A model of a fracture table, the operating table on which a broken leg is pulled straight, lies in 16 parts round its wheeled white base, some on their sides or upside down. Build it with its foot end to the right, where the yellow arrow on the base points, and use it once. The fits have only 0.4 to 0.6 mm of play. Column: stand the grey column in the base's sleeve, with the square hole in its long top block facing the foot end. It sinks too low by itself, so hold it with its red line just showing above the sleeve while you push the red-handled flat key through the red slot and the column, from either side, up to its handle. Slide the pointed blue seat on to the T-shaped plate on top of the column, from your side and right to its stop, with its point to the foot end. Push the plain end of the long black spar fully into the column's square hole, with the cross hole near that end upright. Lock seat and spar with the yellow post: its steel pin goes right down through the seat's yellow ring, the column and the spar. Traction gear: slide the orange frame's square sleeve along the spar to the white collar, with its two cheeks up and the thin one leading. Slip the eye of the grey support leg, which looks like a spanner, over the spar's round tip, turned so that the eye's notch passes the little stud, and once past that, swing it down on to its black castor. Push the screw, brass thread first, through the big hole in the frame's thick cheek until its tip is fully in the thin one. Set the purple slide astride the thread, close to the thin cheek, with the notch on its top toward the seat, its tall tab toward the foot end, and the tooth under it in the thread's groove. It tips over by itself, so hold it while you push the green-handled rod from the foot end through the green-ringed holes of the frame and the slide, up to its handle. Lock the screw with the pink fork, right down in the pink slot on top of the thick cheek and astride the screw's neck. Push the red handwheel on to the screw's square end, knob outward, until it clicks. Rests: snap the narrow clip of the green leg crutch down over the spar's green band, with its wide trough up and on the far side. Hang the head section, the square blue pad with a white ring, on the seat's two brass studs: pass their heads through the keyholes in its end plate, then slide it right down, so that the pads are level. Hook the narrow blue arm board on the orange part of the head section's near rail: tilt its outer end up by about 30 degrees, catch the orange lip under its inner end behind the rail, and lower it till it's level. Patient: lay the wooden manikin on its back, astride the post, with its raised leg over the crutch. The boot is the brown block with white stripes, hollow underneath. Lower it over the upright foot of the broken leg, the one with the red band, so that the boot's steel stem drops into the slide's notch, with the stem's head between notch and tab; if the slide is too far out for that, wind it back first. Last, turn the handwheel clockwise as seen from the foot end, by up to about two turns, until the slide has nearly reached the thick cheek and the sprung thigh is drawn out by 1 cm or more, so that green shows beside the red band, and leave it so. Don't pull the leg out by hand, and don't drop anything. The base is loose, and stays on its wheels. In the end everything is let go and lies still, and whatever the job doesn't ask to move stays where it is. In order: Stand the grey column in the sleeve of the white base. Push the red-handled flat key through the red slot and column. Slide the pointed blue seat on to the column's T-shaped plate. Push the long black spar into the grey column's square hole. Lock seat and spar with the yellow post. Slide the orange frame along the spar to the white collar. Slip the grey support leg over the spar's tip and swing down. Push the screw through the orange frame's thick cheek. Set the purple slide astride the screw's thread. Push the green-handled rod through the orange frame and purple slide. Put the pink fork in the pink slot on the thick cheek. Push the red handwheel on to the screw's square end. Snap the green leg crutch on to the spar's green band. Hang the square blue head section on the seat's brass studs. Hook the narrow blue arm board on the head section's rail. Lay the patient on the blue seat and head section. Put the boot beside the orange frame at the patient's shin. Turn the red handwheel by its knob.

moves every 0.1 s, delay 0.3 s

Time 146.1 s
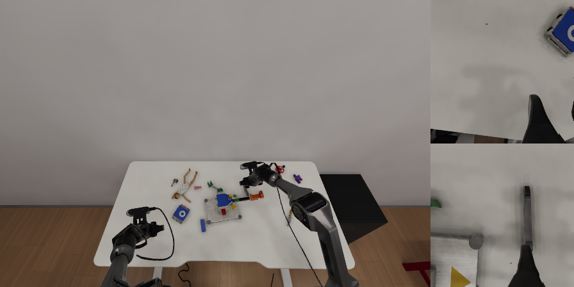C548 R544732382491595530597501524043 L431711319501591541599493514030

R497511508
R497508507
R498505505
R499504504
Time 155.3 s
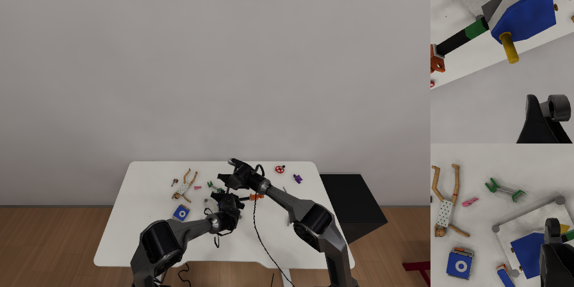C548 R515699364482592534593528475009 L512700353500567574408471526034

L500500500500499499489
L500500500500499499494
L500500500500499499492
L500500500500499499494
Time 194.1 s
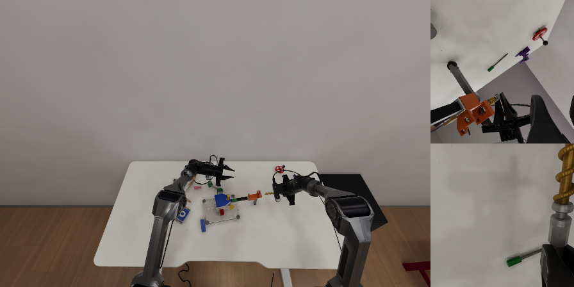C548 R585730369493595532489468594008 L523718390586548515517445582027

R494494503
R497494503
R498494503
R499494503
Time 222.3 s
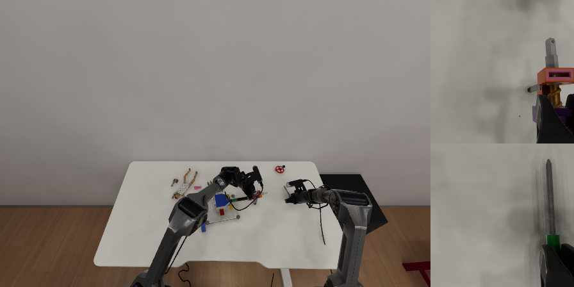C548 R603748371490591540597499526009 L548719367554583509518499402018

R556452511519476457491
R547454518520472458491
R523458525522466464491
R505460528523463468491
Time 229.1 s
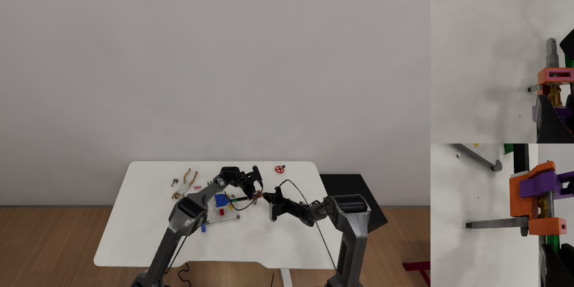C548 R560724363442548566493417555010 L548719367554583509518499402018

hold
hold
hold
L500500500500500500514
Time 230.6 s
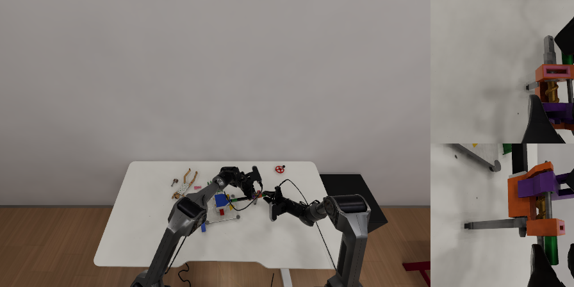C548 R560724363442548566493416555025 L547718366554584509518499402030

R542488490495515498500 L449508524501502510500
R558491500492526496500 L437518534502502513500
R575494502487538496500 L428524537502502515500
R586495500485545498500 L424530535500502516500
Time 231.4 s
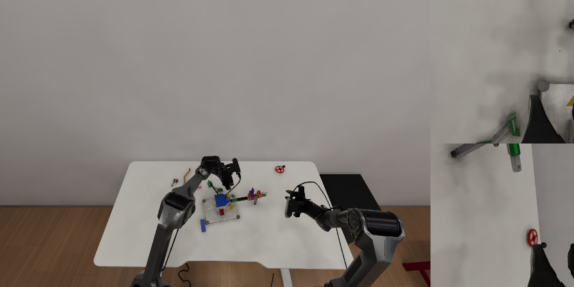C548 R590716360476559577515424563025 L517721381540591511518504402031

R551501442484551521500 L423524512495502514500
R538502438485550525500 L429521508495502513500
R518502436486548530500 L449520504496502510500
R504503436488546533500 L466521502497502507500
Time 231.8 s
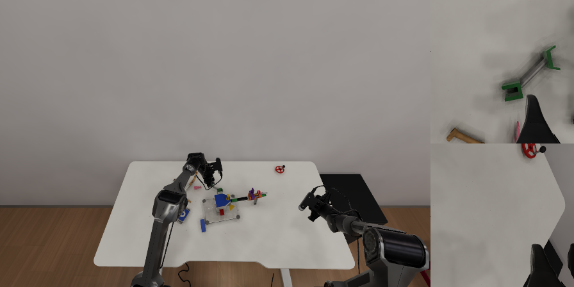C548 R614713349512572569558439554025 L492730388526596508517503401035

R489502443490540533500 L484519500498501504500
R480502451493535533500 L494516500499501502500
R477500464495527528500 L497512501
R477500473497520523500 L498509501
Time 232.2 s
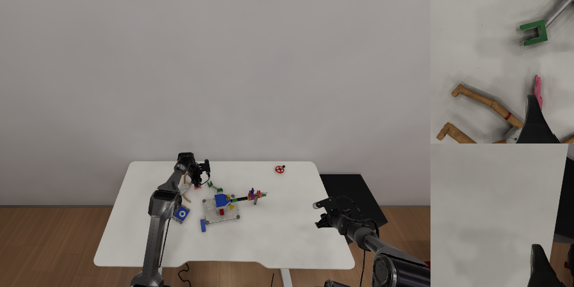C548 R621712330519585549593469518025 L476737390517598504516501401035

R482500482498514517500 L498505502
R486500487499509512500 L498503502
R490501491499506508500 L497502501
R492501493499504506500 L497502501
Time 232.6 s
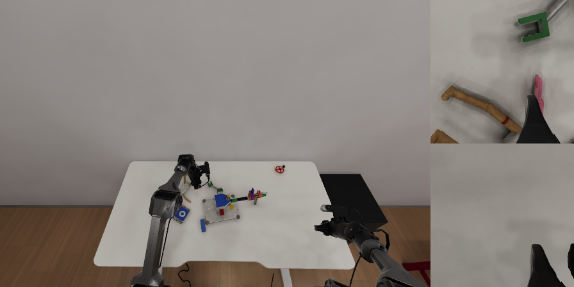C548 R614711319507591542599497490025 L476740390517599502516500401035

R495502494499503504500 L498501501
R497502495499502503500 L498501501
R498503496 L498501501
R498503496 L498501501
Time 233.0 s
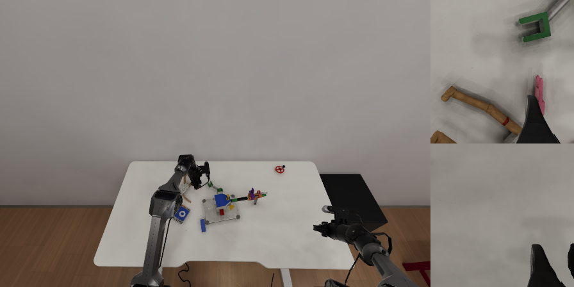C548 R611710318502591541598506483025 L476741390517599502516500401035

R498503496
R498503496
R499502497
R499501498
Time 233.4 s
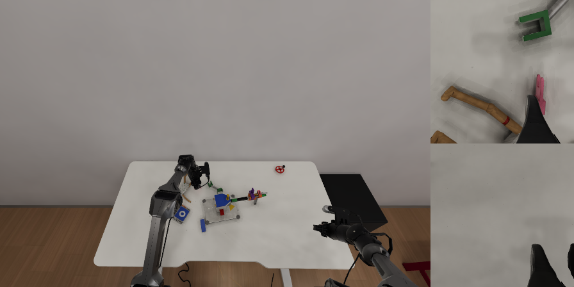C548 R611710317501591541598507482025 L476741390516599502515500401035

hold
hold
hold
hold
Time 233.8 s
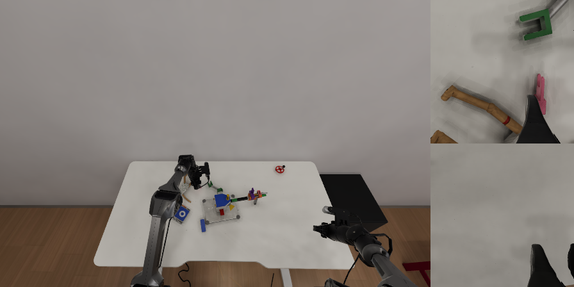C548 R611711317500591541598508481025 L475741390516599502515500401035

L501509501
L503518502
L504525502
L505527501
L505522500500501500493
L506516500501501500493
L506509501501501500494
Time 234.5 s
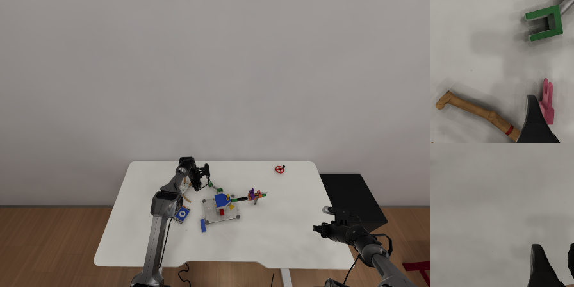C548 R611711317500591541598508481025 L476747390516599503515500401035

L506506500
L505504498499501500490
L504502499499501500491
L504501499500501500490
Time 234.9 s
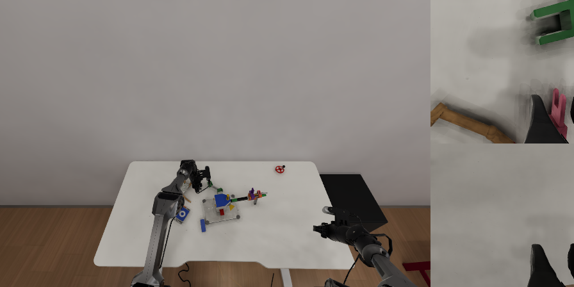C548 R611711317500591541598508481025 L476752391516599503515501401028

L504500498499501500494
L503501497499500500493
L503501496499501500495
L503501497499500500489
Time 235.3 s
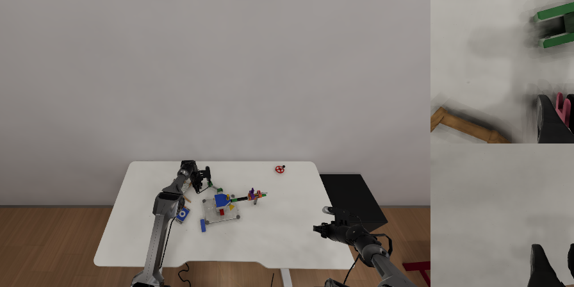C548 R611711317500591541598508481025 L476753392516599504515502401015

L502501497499500500492
L501500498
hold
hold
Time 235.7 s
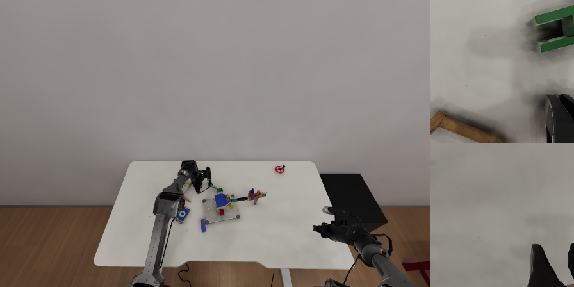C548 R611711317500591541598508481025 L477753391516599504514501401003

hold
R492496507501493499500 L500489499
R484492513501486499500 L499477499
R467483525504474497500 L507460495498495497498
R455476534506465497500 L515445492497489493498
R441472535507458496500 L531438481493477486498
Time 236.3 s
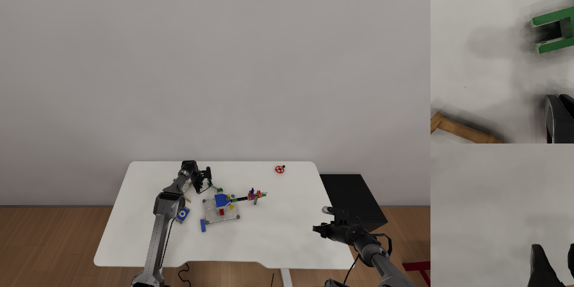C548 R610710317499591541599508485025 L477752391516599503514501401003

R433470532508455496500 L546437471489468480498
R426470525508454497505 L553438463485462476498
R424469518509455498505 L554439460482460475498
R422469509509456499505 L551438459480460475498
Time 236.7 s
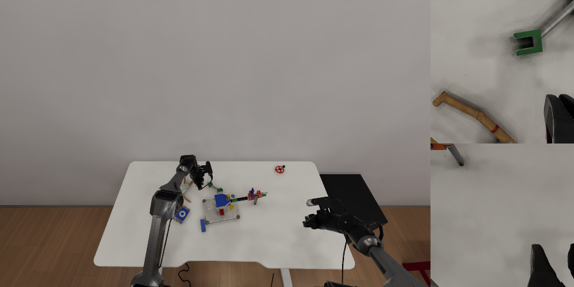C548 R595703327486589544597503525025 L482737387522598501528495404003

R421469503510457499500 L548437459478460476498
R421469494510458499500 L544439458475459477498
R422469488511459500500 L542442457472459477498
R430472483509463501500 L539454458468460479498
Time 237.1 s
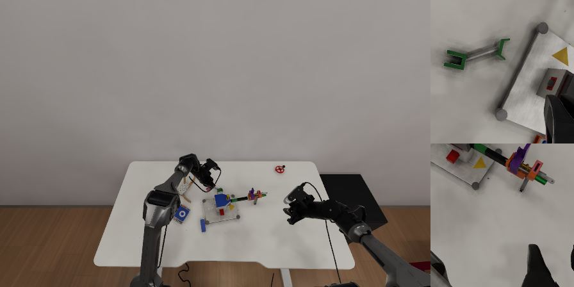C548 R570692332466585541571495570031 L498719372545589495560465428003

R438475481508467501500 L536465460464462480498
R453487487506477501500 L532479465461464483498
R464497493504485501500 L529487469459465485498
R476505500502493501500 L526492473458466487498
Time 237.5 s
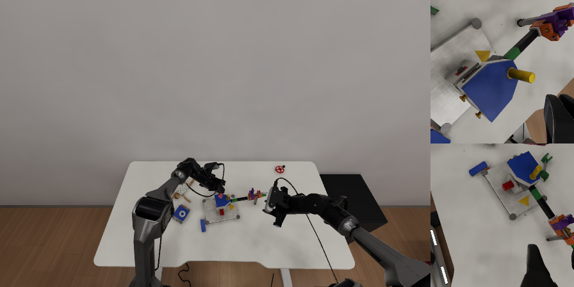C548 R546683329450581531533484593032 L510703356565576492572435475003

R483507505501498502500 L524493475458466488498
R488506508 L521493477457467490498
R491505508 L518493479457468491498
R493504505 L514494483460471492498
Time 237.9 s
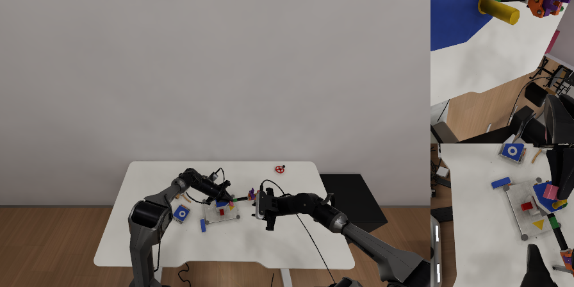C548 R536682325445580524515481597032 L519701344578562488562429535003

R495502504 L512495487464473493498
R496501503 L508495492472479494498
R497502503 L506495495478483495498
R497502503 L504494498485488497498
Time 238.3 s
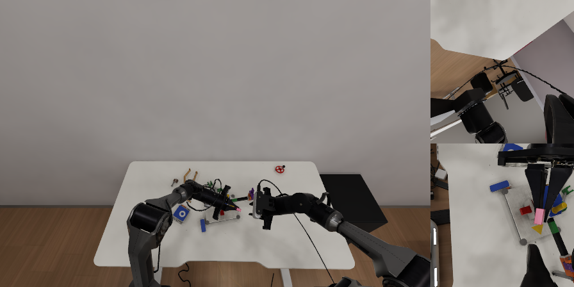C548 R534683326444579525515480597032 L524701335585551489538454581003

R497502503 L503494500489491498498
R497501503 L503495501493493498498
R498500502 L502495502495495498498
R499499501 L502495502497496498498
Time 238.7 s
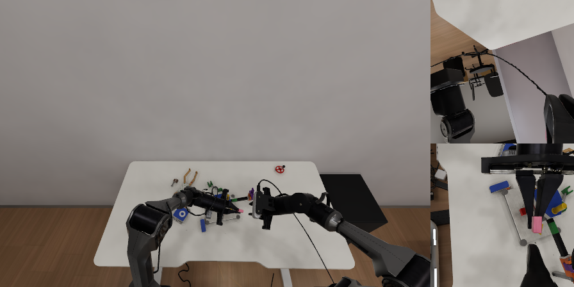C548 R533683326444579525516480597032 L525701332588546492522475594003

R499498501 L502495503499497498498
R499498501 L502495503
L501495503
L501495503
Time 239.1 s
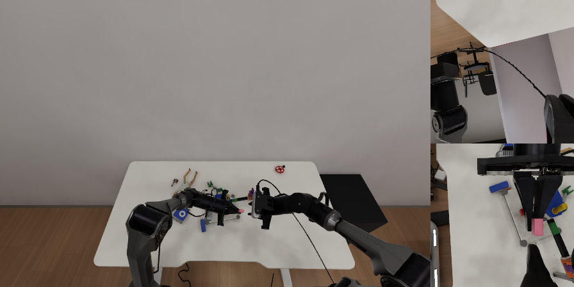C548 R533684327444579525516481597032 L525701331589546493518480596003

L501496503
L501497502
L500498501
hold
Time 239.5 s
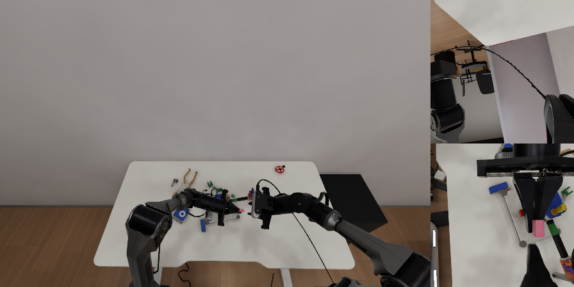C548 R533683327443579525516480597032 L526700332589545494516480597003

hold
hold
hold
R495507503499500499500
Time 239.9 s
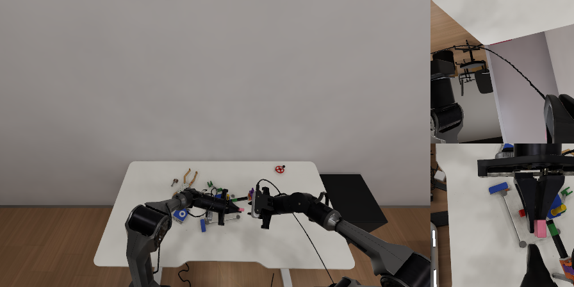C548 R533683327443578525516480597032 L526700332589544495516480597003

R489514506499500498500
R486519507
R486520508499499498500
R489516507
R491512505
R494507503
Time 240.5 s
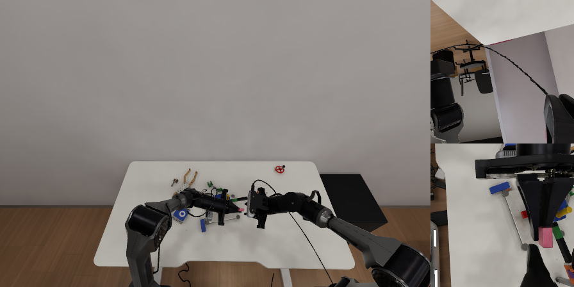C548 R529688328445580524515482597032 L526700332589544495516480597003

R496505502
R498502501501500500492
R499501501501500500492
R499500500501500500490
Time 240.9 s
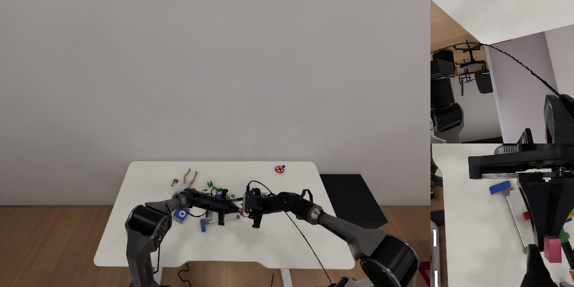C548 R527692330445581523515483597032 L526700332589544495516480597003

R500501500500499500494
R500501500500499500492
R500501500500499500495
R501501500500500500483
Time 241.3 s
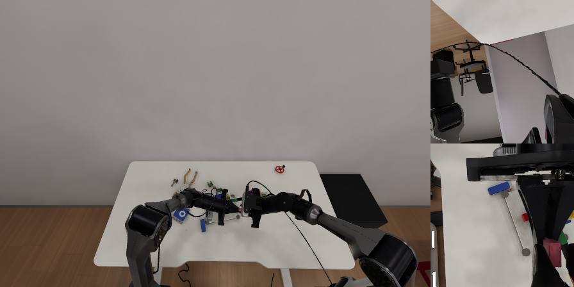C548 R526692330445580524515482597021 L526700332589544495515480597003

R501500500500500500485
R501500500500500500491
R501500500500500500491
R500501499500500500491
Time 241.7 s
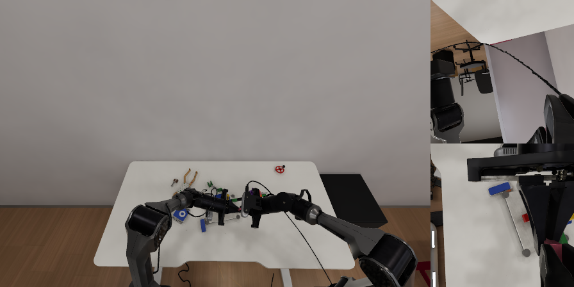C548 R526692330445580523515482597009 L526700332589544495515480597003

R500500499
L500500500500500500518
L500500500500500500518
L500500500500500500513
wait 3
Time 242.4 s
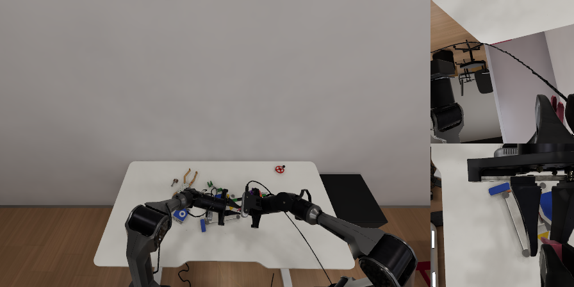C548 R526692330445580523515482597009 L526700332589544495515480597019

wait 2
R508492497501500500491
R517485494502499500491
R527477488504498500491 L490495500
R535473484505497499491 L479489501
R545490498504493488491 L456493501508502506500
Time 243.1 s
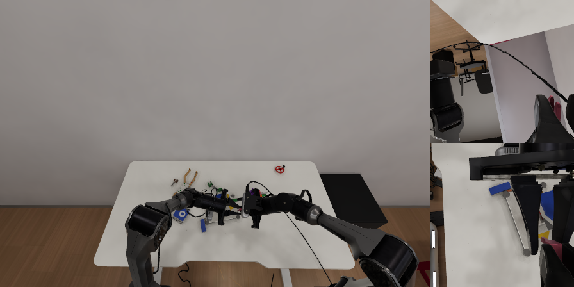C548 R527692330445580524515482597009 L526700332589544495515480597020

R552509514503490477491 L438499500514503512500
R558528532500489468491 L424513497525507521500
R560538543498489465491 L418524496532510528500
R553539548491505470491 L414530494536513533500
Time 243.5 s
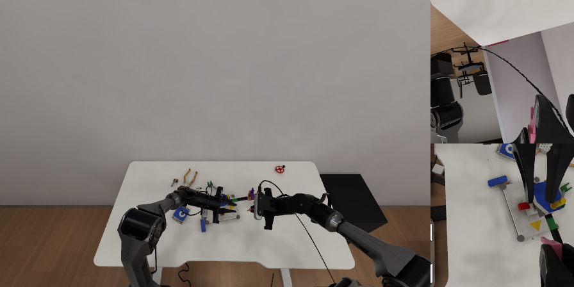C548 R538685328447581525511477597009 L518696334588547498515475596020

R546534550487520477491 L411532494536514536500
R525523543487538488491 L410528491534516538500
R509514536488548497491 L409525488532518540500
R497509531490554502491 L409521484529521543500
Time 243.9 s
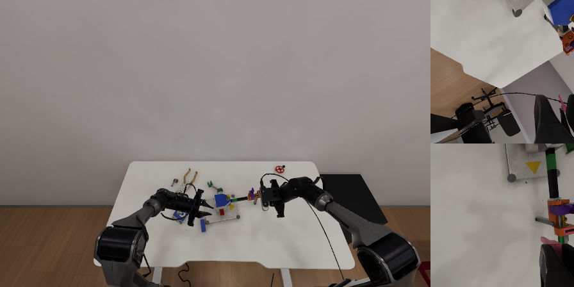C548 R555697341476595519499480598009 L491701333573568510534452581020

R493507529491556504491 L409518482526522545500
R491509527492556504491 L415513480522523545500
R491510526493556504491 L421509479518522543500
R492510523495551504491 L438505482513519536500
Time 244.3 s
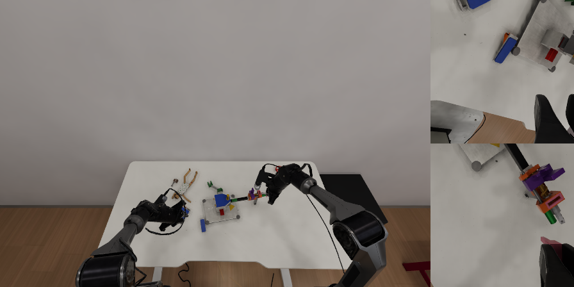C548 R559702353489598515548493587009 L463708329544586526569449552020

R493509520496546503491 L452502485508516529500
R495511515497535502491 L467501490505511521500
R496513511498526501491 L476500493503508516500
R498514506499514499491 L483500496503505511500
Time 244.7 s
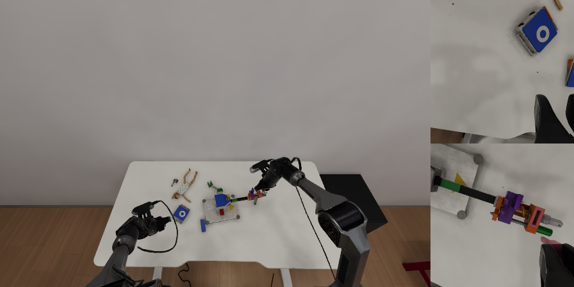C548 R556705362492599513590501544009 L440710322514592538594475525020

R498514504500506499491 L487500498502504508500
R499511504 L491501499501503506500
R499509504 L494500501501501504500
R500507502 L495500501501501503500
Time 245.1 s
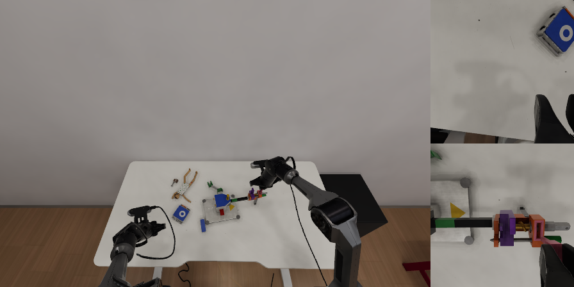C548 R555710365495599512599503517009 L434710320504591540598489516020

R501505501 L495500501
R501503500 L496501501
R501503500 L497501501
R501503500 L498501501
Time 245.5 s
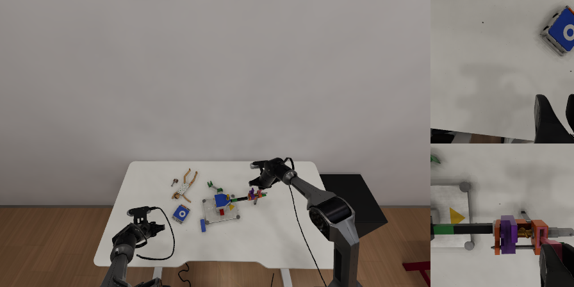C548 R554712366494599513599503516009 L433710319502591541599491514020

R501502500
R500502500
hold
hold
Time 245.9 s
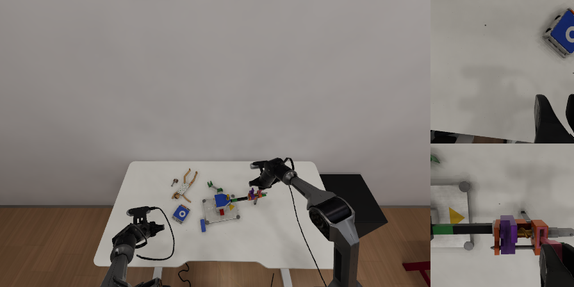C548 R554712365495599513599503516009 L432710320501591542599493514020

hold
hold
hold
R500501500
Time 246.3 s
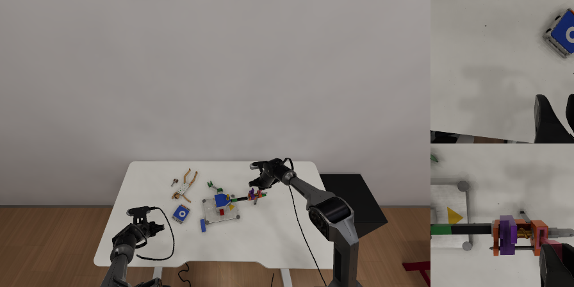C548 R554713365496599513599502517009 L432710320501591542599493513020

R500502501
R500503501
R500503501
R500503501
R500503501
R501502501
R502502502
R502501502
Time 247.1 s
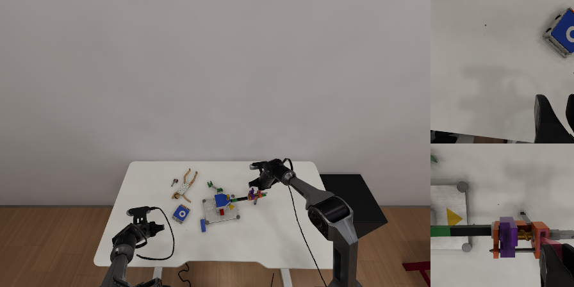C548 R554714366496599513599502517009 L432710320501591542599493513020

R502501503
R502501503
R502500504
R501500505
R501500505
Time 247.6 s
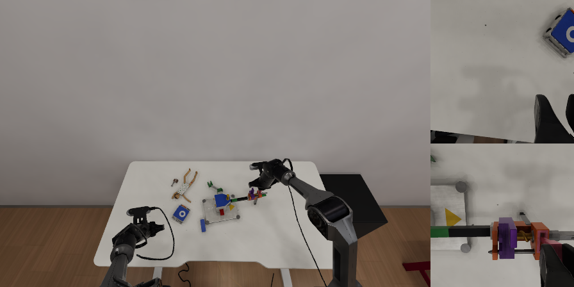C548 R554714366496599513599502517009 L432710320501591542599493513020

R501499504
R501499503
R501498503
R501497503
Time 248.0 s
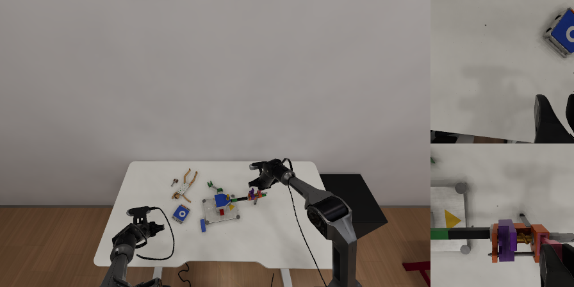C548 R554715366496599513599502517009 L432710320501591542599493513020

R501497503
R501497502
R501498501
hold
hold
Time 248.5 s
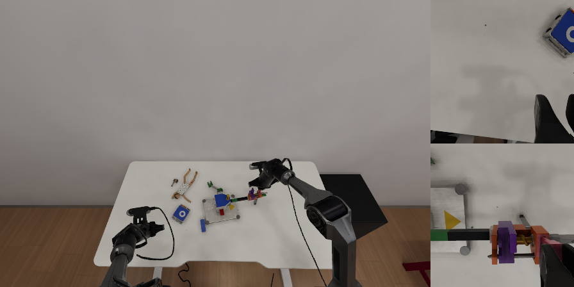C548 R554715367496599513598502517009 L432710320501591542599493513020

hold
hold
hold
R500500499502500500491
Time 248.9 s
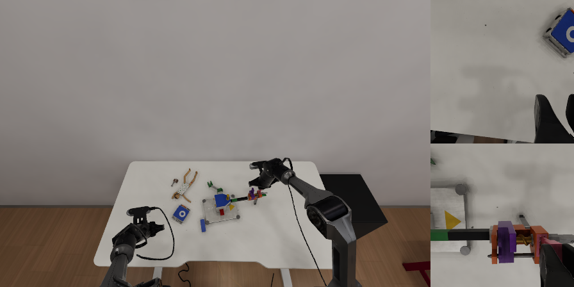C548 R554714367496599513599502517009 L432710320501591542599493513020

R499500498504500500491
R498500498505500501491
R498499498507500501491
R499499499507500501491
R499498499508499501491
R499498499508499501491
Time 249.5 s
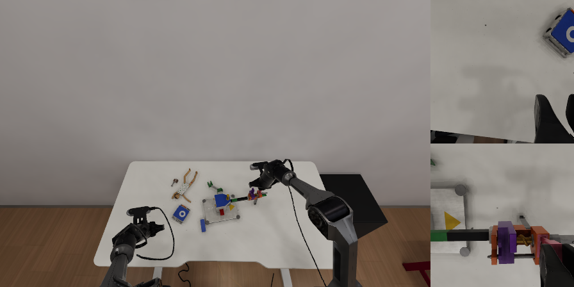C548 R555715367495599515599503517010 L432710320501591542599493513020

R499498499508499501491
R499498499508500501491
R499499499508500501491
R499500499507500501491
